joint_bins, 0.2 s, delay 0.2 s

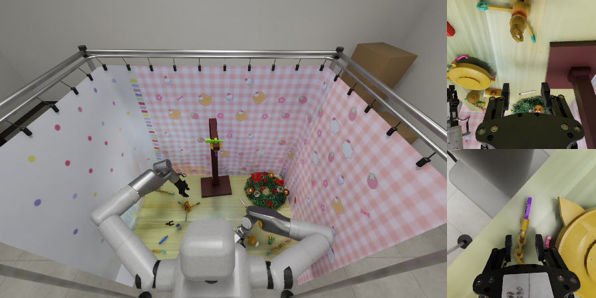R joints 69 59 -93 -131 8 21 69, 169 -101 57, -31 28 -91, 70 71 -1, 32. L joints -105 48 105 -85 142 -34 76, 446 189 201, -5 -36 -93, 100 5 -7, 43. Camera -113 -31 1173, 69 0 -72, 0 -100 1

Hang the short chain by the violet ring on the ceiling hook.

134 128 122 128 130 128 126 116 117 120 149 120 126 126 115 160
